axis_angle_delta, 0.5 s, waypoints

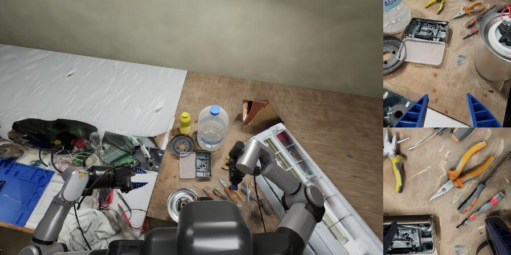R 333 -169 141, 1 9 -100, -100 8 0, 102. L 310 226 234, 13 -75 -64, -98 -17 0, 42. Camera 50 13 1150, 49 -1 -87, -3 -100 -1

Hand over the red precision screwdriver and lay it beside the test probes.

right position: -7.9 1.3 -6.2; rotation: 0.18 -0.08 -0.98 33.0; gripper: 3.0
left position: 0.0 0.0 0.0; rotation: -0.77 0.53 0.35 0.1; gripper: 4.2
